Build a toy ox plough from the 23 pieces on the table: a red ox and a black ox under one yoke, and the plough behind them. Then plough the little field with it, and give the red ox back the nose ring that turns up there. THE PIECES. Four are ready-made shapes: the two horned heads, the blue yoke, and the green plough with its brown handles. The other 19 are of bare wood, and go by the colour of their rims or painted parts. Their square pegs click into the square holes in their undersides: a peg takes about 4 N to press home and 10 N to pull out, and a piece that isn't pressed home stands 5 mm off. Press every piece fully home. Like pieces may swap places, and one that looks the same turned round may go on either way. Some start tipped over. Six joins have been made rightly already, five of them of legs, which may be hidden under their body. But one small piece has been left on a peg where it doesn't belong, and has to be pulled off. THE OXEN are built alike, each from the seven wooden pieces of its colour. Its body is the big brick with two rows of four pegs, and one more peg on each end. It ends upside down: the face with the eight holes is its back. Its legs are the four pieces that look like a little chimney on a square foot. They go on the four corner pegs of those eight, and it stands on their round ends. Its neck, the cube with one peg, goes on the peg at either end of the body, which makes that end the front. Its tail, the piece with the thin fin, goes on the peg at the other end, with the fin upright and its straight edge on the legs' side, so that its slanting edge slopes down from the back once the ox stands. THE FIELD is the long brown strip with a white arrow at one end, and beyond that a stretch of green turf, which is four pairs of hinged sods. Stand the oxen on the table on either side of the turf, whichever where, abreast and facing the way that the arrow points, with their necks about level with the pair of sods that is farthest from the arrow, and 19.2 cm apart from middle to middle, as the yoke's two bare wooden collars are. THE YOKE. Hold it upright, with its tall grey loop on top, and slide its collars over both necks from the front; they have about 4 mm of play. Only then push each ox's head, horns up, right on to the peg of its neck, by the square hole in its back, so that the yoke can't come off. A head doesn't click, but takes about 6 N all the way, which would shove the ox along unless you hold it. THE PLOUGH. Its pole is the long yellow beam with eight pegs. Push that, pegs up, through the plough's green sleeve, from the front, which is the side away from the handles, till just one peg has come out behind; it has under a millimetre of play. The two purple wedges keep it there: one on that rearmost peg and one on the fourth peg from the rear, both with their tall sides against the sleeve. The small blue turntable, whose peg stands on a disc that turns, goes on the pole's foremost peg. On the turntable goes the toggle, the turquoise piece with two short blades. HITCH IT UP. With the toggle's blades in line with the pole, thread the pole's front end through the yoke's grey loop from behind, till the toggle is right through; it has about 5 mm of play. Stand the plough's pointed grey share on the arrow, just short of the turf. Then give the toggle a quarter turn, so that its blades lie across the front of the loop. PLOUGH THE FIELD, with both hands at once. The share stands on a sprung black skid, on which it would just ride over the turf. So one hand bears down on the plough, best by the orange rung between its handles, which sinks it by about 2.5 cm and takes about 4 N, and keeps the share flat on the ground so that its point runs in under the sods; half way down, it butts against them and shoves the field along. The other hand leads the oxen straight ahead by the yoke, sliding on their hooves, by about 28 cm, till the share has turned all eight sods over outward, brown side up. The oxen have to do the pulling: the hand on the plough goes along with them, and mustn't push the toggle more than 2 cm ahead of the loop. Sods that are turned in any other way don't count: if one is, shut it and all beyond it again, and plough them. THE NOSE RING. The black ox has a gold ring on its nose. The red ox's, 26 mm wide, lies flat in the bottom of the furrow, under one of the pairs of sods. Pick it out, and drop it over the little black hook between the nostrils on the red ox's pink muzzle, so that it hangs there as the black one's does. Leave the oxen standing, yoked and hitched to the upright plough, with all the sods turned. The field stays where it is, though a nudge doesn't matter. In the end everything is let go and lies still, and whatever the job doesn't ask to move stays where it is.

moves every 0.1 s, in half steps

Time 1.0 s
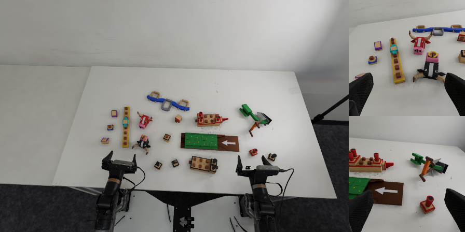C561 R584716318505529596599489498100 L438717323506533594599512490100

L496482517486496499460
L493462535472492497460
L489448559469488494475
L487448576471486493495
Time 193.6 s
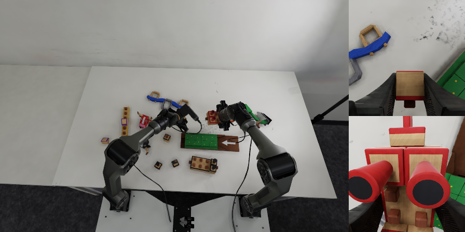C561 R554718369492592539510540409066 L510727372533584544560517422031

R444480474527490514490 L507458458516528516490
R438478466530488517490 L504454452518530516490
R450484474524490514490 L502464462514524514490
R449480470526488515490 L502460459517526514490
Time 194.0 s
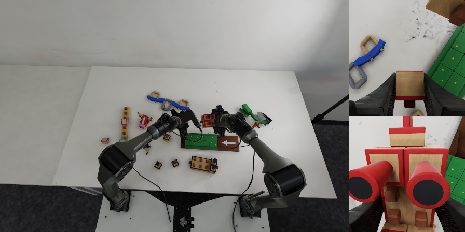C561 R546714364483585550511552416066 L511721365534582546547527416031

R444476461530488517490 L500456453520530517490
R456482469524490514490 L499464462514524514490
R470490486516494510490 L498460460517526514490
R483496498507496505490 L495460460518526516490
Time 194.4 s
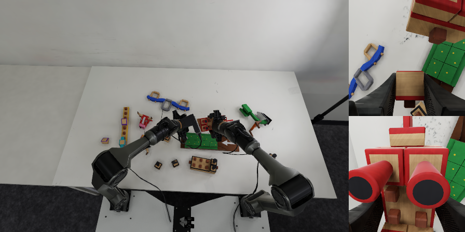C561 R541711359477578558511561422066 L511715358535581547532537413031

R490500503505496503490 L493466464517522514490
R491500502 L500468469516520513490
R490500503 L504472473515518511490
R490500503 L504476476513518510490
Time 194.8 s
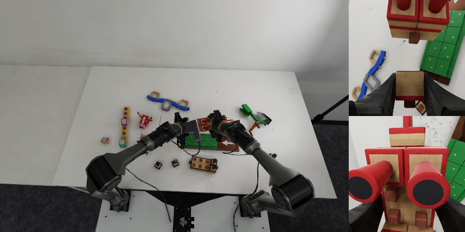C561 R541711359476578558511562422066 L512710353536579550520545413031

R490500503 L508484488509512508490
R490502503 L512492495507506505490
R490502503 L514494501505504503490
R490502503 L518496506
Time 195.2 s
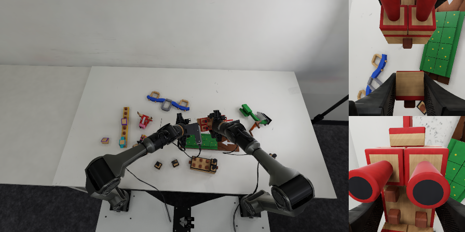C561 R541711359476578558511562422066 L514708351537578550515548414031

R491502502 L519498507
R491502502 L521500506
R491502502 L515498506
R493502501 L508498504
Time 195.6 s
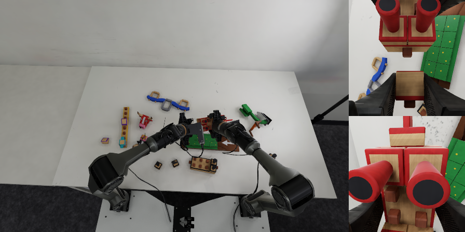C561 R541711359476577559511562423066 L516709352537578550514549414031

R493500501 L503498503
R493502501
R494502502
R494500502
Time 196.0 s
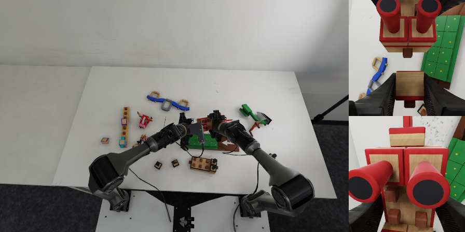C561 R541711359476577559511562423066 L517709352537578551514549414031

R494500502
R493500501
R493502501
R493502501
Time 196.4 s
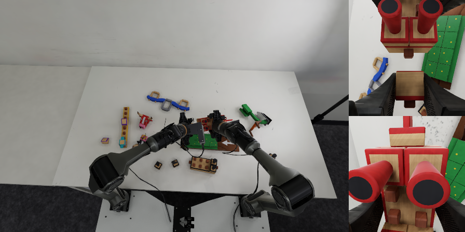C561 R541711359476577559511562423066 L517708352536578551515549414031

R494500502
R494500502
R494502502
R493500501
R493500501 L505502503
R494500502 L508506506
R494502502 L507504505
R494500502 L509504505
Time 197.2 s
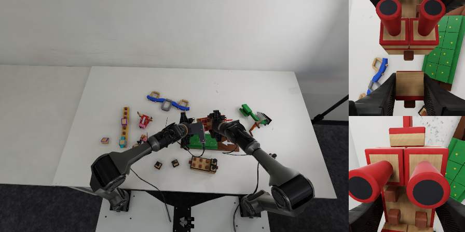C561 R541711359476577559511562423066 L518709353536578551514549414031

R493500501 L512502505
R493500501 L511500504
R493502501 L507500502
R494502502
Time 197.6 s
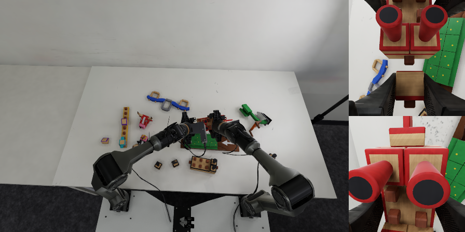C561 R541711359476577559511562423066 L519710353536578551514549414031

R494500502
R494500502
R493502501
R493500501
R493500501
R494500502
R494500502
R494502502
R494502502
R493500501
R493500501 L506498501
R493502501 L511498501
R494500502 L510498502
R494500502 L506500501
R494502502
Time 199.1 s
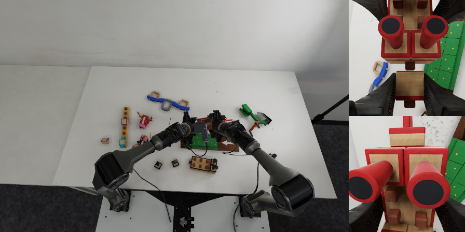C561 R541711359476577559511562423066 L521709354537578551515550414031

R494500502
R493500501
R493502501 L497502500
R494502502
R494500502
R494500502
R493502501
R493500501
R493500501
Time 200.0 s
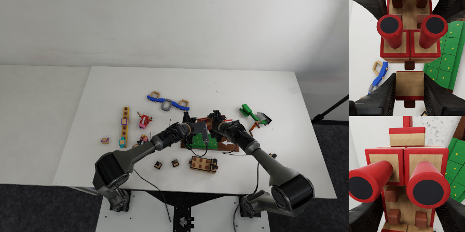C561 R541711359476577559511562423066 L521709354536578551515549414031

R494502502
R494500502 L501500502
R494500502 L504500502
R493500501 L507500502
R493500501 L508502501
R493500501 L508502501
